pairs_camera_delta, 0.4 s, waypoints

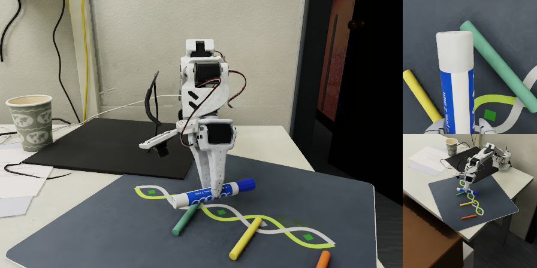R 16 69 411, 3 100 -7, -40 8 91, 16. Camera 265, 1 -93 -36

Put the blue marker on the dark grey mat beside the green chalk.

position x=-53 y=-8 z=+9 rotation rx=+3.2 ry=-0.7 rz=+3.2 grip=-16
